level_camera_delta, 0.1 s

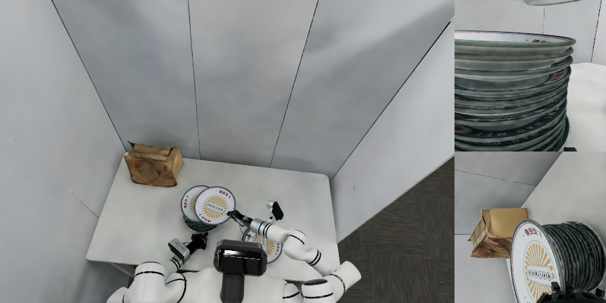R 32 1140 417, -67 55 50, 45 84 -31, 9. L -80 1351 392, 61 35 71, 76 -1 -65, 0. Camera 1387, 1 84 54, 100 -2 0

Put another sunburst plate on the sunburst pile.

R552499491499504500491 L501501496500500500500
